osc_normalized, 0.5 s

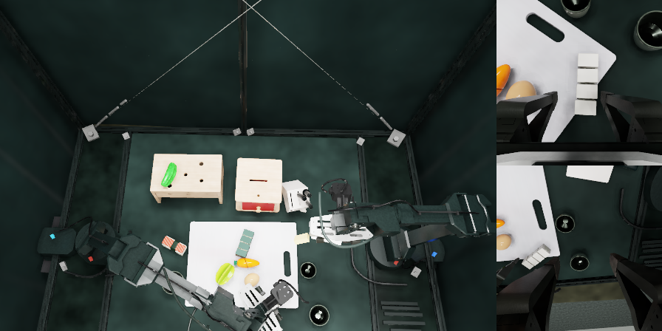R -28 -241 245, 1 1 -100, -3 -100 -1, 55. L -176 -78 61, 32 -35 -88, -80 -60 -5, 55. Camera -293 -18 1300, 41 1 -91, 2 -100 0

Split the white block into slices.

[0.001, 0.002, 0.000, 0.000, 0.000, 0.000, -1.00, -0.003, -0.005, 0.000, 0.003, 0.000, 0.000, -1.00]
